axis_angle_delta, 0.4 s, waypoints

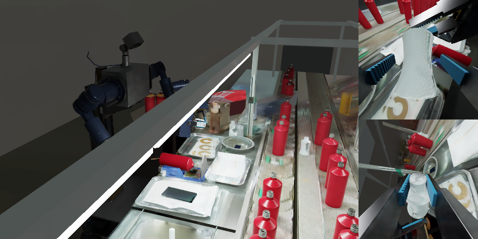R 499 -52 237, 63 72 -28, -1 -36 -93, 26. L 466 1 223, 47 -67 -57, -82 -57 0, 79. Camera 950 -1677 881, -32 88 -34, 94 34 0

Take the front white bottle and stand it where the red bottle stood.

right position: 0.0 0.0 0.0; rotation: -0.16 0.13 -0.98 0.1; gripper: 1.2
left position: -0.9 1.0 1.8; gripper: 7.9
